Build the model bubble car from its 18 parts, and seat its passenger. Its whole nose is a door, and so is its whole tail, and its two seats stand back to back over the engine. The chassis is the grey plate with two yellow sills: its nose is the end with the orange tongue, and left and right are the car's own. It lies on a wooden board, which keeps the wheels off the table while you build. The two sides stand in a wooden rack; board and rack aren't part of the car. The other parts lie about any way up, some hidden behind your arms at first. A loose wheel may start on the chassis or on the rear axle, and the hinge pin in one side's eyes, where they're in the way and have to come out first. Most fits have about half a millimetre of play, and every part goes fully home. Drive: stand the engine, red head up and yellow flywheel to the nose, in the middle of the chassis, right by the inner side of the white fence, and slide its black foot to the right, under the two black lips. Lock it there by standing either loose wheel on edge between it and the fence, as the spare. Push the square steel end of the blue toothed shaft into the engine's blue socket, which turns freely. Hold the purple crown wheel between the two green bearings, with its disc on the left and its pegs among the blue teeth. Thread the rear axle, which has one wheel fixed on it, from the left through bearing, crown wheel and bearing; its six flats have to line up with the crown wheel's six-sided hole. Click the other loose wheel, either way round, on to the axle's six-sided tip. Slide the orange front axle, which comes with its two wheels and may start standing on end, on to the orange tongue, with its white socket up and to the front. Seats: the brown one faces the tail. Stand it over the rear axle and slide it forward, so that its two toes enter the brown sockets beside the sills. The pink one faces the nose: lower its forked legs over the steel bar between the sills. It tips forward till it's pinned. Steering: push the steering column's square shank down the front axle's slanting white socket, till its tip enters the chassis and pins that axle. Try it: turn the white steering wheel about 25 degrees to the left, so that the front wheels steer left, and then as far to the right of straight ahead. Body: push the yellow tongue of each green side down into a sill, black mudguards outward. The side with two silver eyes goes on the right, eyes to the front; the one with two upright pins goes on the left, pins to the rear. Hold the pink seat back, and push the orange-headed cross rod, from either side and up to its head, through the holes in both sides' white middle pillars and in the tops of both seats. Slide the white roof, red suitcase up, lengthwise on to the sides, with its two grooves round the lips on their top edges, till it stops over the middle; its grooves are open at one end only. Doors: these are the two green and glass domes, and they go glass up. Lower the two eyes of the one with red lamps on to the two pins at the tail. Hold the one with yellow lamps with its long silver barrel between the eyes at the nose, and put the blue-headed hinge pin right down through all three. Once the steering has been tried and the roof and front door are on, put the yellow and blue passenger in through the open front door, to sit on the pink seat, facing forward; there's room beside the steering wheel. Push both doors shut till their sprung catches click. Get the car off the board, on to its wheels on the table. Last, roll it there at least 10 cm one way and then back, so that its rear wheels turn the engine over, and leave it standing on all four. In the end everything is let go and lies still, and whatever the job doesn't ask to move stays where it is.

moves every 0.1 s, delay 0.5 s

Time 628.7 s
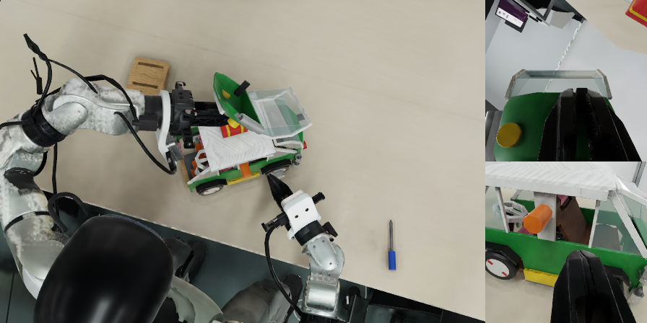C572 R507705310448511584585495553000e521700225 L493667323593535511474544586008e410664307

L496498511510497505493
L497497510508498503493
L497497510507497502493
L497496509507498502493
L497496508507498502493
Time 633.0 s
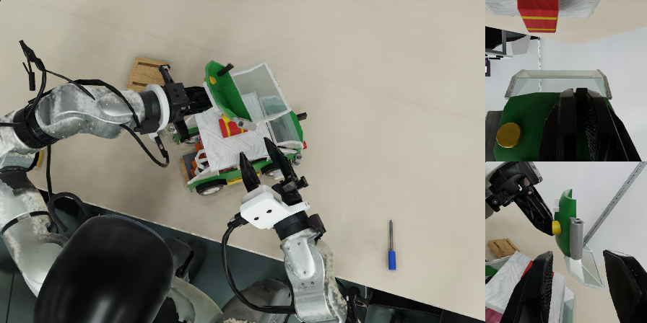C572 R499660309458498591578448535039e535685234 L486671334579549537459498591008e409659306

R495498512501499499492
R496501511
R497503511e503493508
R498501508e504492505
R497501507
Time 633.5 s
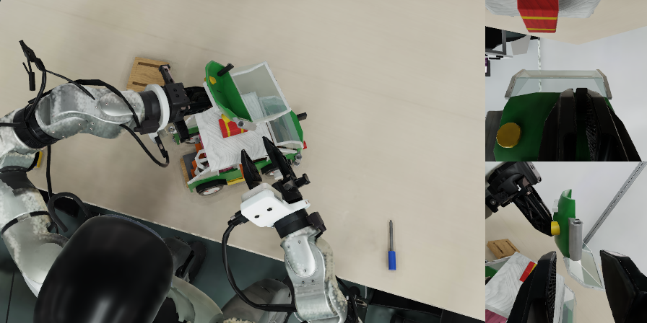C572 R498659310457497590578448535031e535685235 L486671334579549537459498591008e409659306

R495499506
R495499507
R496501507
R497500508
R497500508
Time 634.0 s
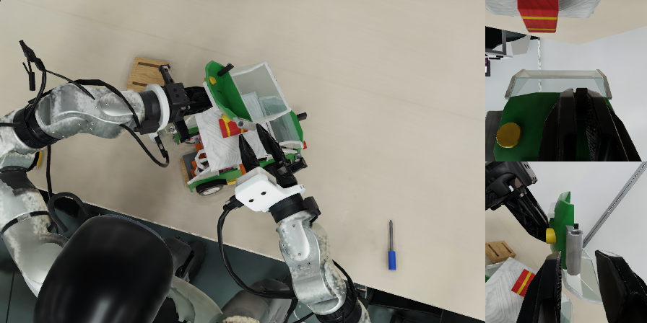C572 R497659315457498590577447535027e536682240 L486671334579549537459498591008e409659306

R498500506
R499500503500501500474e502495501
R500499501500501500474e502495499
R499498500501500500488
R499498500501500500488
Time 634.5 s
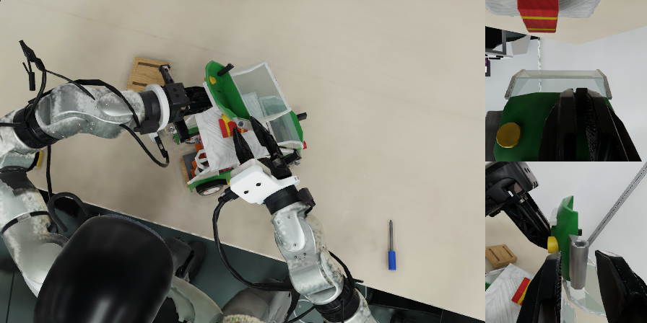C572 R495659318456498590577448536027e536682243 L486671334579549537459498591008e409659306

R499498500501500500488
hold
hold
hold
hold
